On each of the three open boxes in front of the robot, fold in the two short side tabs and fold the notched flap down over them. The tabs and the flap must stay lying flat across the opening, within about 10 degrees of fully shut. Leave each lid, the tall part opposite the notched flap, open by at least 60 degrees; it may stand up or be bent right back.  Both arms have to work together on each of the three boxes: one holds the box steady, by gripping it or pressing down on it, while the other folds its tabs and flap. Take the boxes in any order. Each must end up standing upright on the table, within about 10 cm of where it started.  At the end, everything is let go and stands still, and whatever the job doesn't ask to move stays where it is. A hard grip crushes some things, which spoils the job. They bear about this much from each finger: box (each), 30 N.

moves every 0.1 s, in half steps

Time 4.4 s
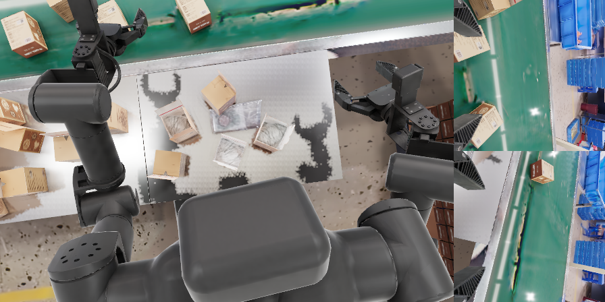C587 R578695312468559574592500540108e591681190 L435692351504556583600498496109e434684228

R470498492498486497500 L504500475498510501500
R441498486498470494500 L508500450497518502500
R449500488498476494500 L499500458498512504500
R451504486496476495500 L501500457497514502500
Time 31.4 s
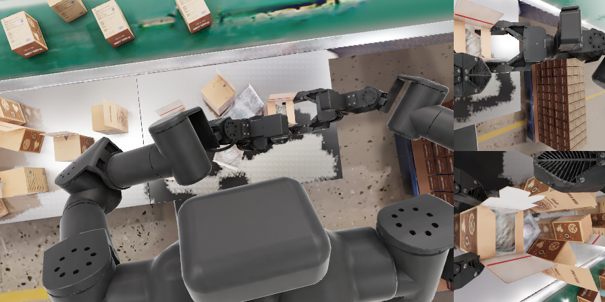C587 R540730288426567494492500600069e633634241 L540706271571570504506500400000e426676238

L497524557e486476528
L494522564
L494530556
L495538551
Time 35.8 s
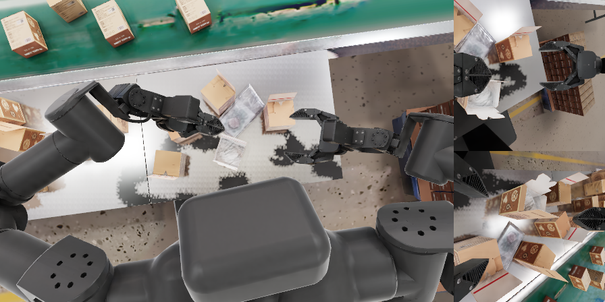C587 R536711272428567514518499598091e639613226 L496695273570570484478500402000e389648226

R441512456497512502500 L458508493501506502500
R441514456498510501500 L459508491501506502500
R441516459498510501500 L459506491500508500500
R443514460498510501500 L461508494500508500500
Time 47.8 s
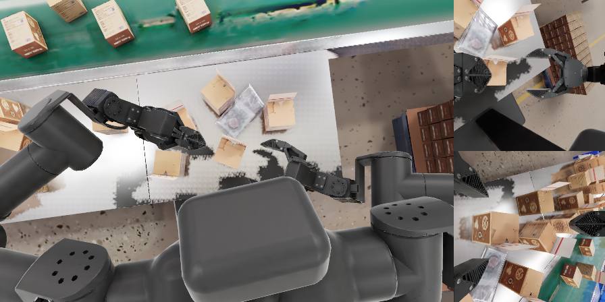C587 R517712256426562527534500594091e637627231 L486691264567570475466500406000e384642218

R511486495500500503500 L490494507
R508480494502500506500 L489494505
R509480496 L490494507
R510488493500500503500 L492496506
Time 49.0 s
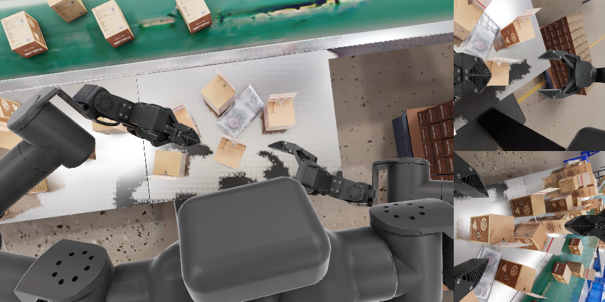C587 R520706255422556527533501594091e639618228 L483689265567570476466499406000e383640217

hold
hold
hold
hold
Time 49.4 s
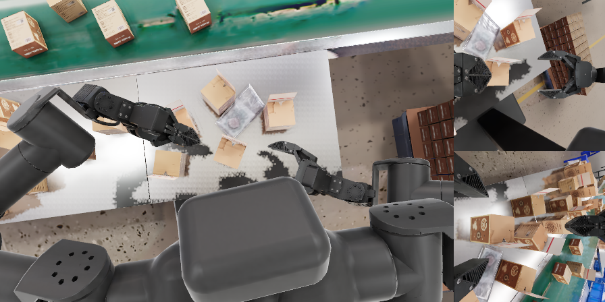C587 R520706254422556527533501594091e639618228 L483689265567571476466499406000e383640217

hold
hold
hold
hold
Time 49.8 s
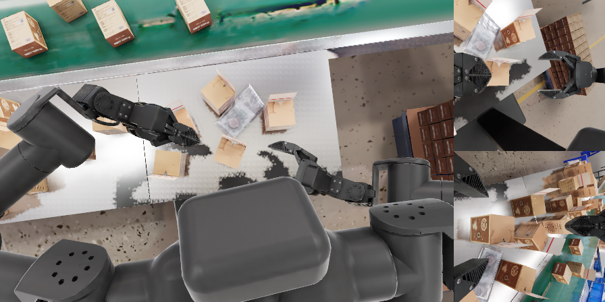C587 R520706254422556527533501594091e639618228 L483689265567571476466499406000e383640217

hold
hold
hold
hold
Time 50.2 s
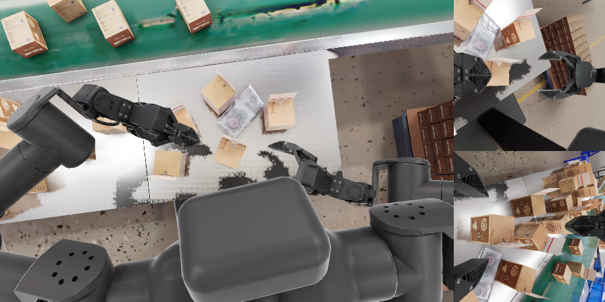C587 R520706254422556527533501594091e639618228 L483689265567571476466499406000e383640217

done
